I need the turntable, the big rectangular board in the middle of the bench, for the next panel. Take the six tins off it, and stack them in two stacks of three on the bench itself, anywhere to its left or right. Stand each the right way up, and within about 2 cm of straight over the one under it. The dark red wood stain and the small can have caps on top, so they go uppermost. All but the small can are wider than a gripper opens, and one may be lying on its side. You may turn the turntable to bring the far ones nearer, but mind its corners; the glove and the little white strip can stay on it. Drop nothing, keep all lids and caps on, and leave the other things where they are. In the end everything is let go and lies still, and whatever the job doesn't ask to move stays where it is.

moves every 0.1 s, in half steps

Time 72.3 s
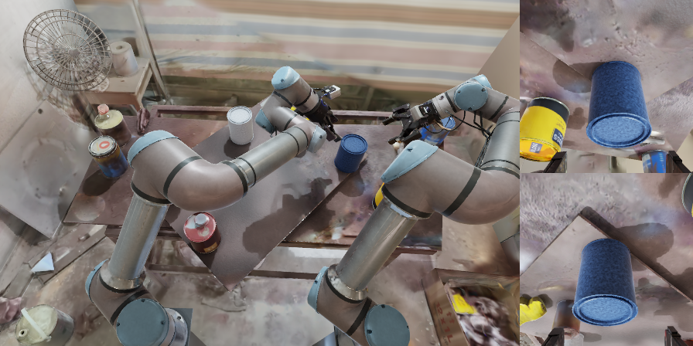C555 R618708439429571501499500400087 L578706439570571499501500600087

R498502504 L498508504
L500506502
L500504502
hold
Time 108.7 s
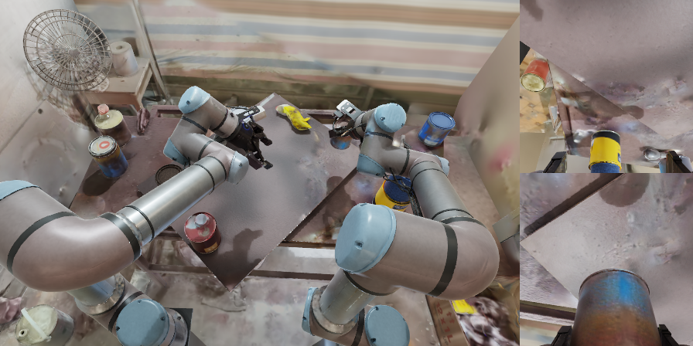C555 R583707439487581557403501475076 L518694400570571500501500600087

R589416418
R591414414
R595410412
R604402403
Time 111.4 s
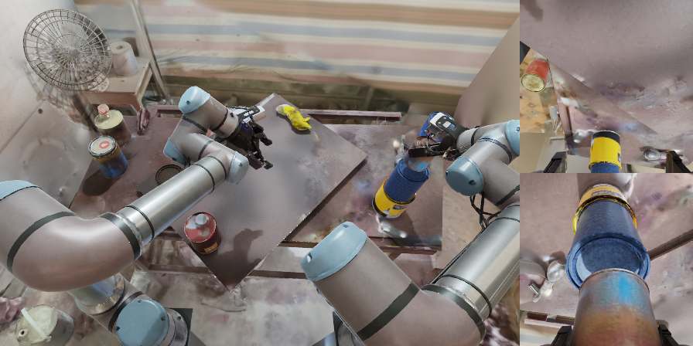C555 R629683399484582555403498475076 L517694400570571500501500600087

R519500482
R507500493
R504500498
hold
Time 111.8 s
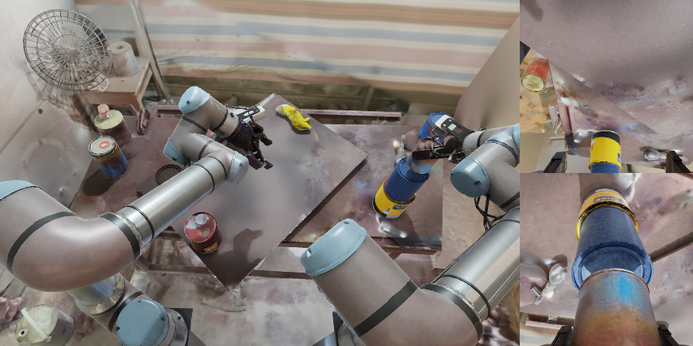C555 R631683398483582555403497475076 L517694400570571500501500600087

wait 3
R498502500
R498504500
R500506500
R500508500
R500510500
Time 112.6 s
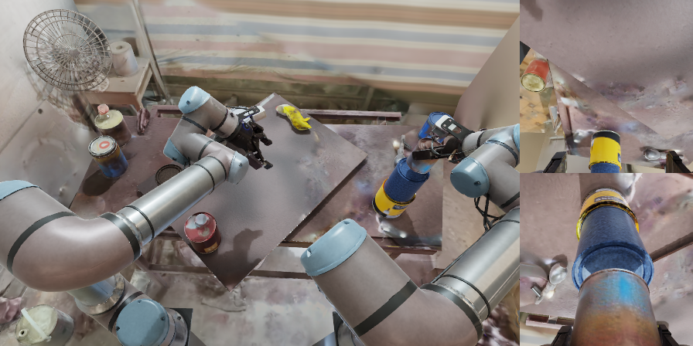C555 R631683398483582555403497475076 L517694400570571500501500600087

R500512500
R500512500
R500512498
R500510498
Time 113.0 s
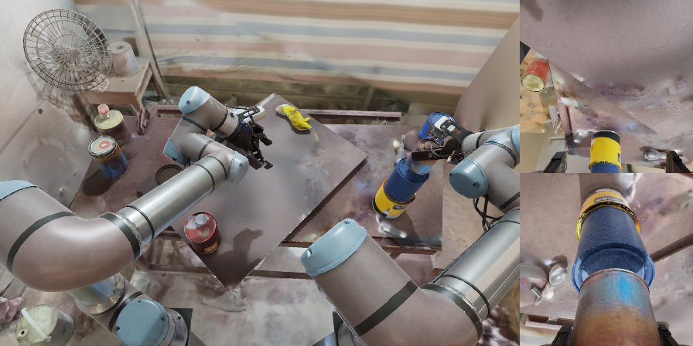C555 R631684398483582555403497475076 L517694400570571500501500600087

R500510498
R500510498
R500510498
R500510500
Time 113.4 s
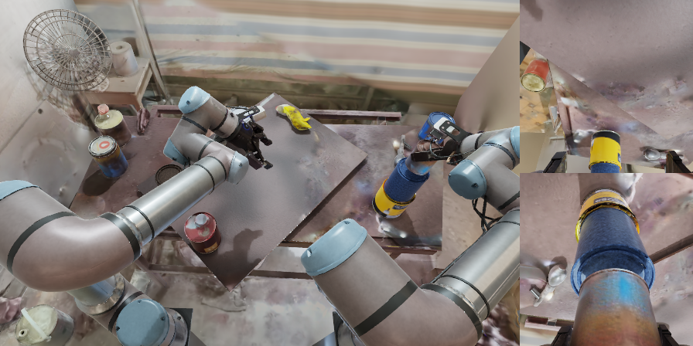C555 R631685398483582555403497475076 L517694400570571500501500600087

R500510500
R500510500
R500510498
R500510498
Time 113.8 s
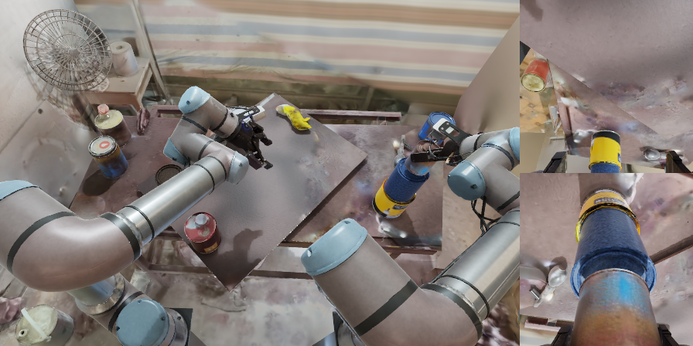C555 R631686398483582555403497475076 L517694400570571500501500600087

R500512498
R500512498
R500512498
R500510500
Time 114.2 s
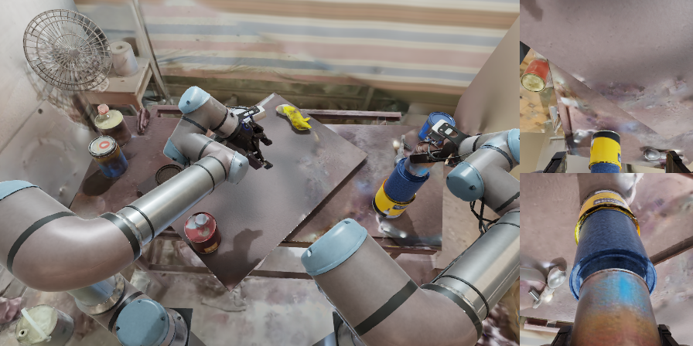C555 R631687398483582555403497475076 L517694400570571500501500600087

R500510500
R500510500
R500510498
R500510498
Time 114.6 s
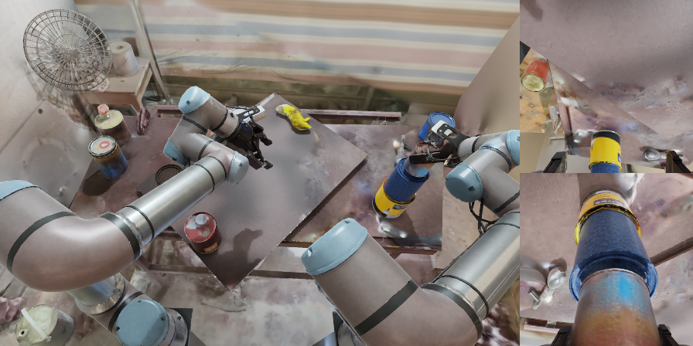C555 R631688398483582555403497475076 L518694400570571500501500600087

R500508498
R500508498
R500510500
R500510500
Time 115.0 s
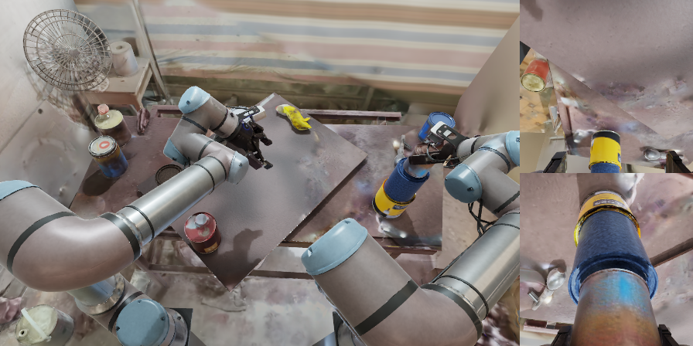C555 R631688398483582555403497475076 L518694400570571500501500600087

R500510500
R500510500
R500510498
R500510498
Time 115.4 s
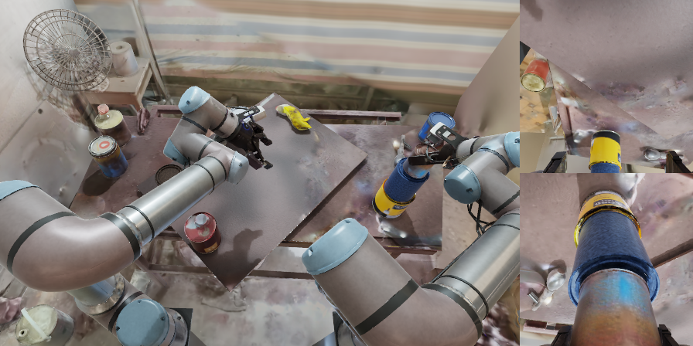C555 R631689398483582555403497475076 L518694400570571500501500600087

R500508498
R500508498
R500510500
R502510500
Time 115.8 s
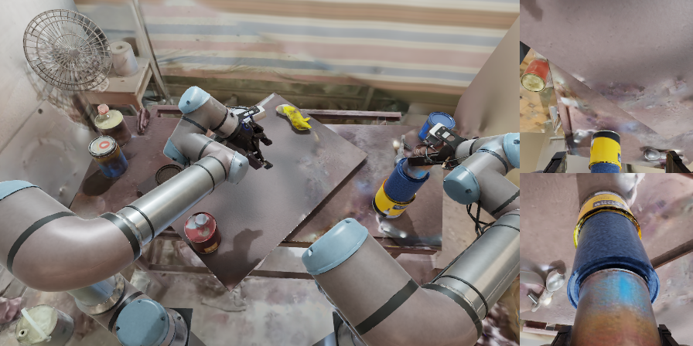C555 R631690398483582555403497475076 L518694400570571500501500600087

R502510500
R500510500
R500510498
R500500500
